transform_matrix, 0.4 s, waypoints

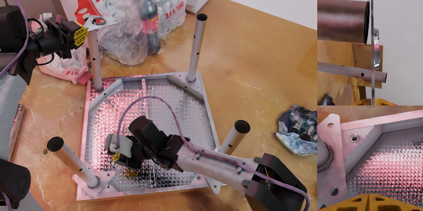R 230 132 139, 4 80 -60, 100 -5 -1, 0. L 511 210 411, 68 -70 -19, 16 -12 98, 2. Camera -17 -5 831, 54 0 -84, 0 -100 0
right matrix: 0.037 0.999 0.036 0.230 0.597 -0.051 0.801 0.132 0.802 -0.008 -0.598 0.139; gripper: 0.000
left matrix: 0.712 0.155 0.685 0.511 0.702 -0.116 -0.703 0.210 -0.030 0.981 -0.191 0.411; gripper: 0.002

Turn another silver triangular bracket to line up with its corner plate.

right matrix: 0.005 0.999 -0.033 0.217 0.584 0.024 0.812 0.140 0.812 -0.023 -0.583 0.121
left matrix: 0.682 0.070 0.728 0.511 0.730 -0.137 -0.670 0.222 0.053 0.988 -0.144 0.422; gripper: 0.000
